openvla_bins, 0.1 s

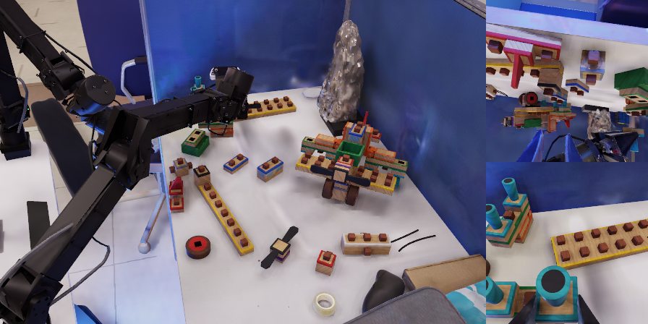R -43 -145 1198, -5 -15 99, 100 -4 5, 31. L -213 -35 1034, 72 48 50, -25 -50 83, 19. Camera 740, 0 -78 -63

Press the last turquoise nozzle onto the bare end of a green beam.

128 129 130 128 128 128 0 128 128 128 128 128 128 59
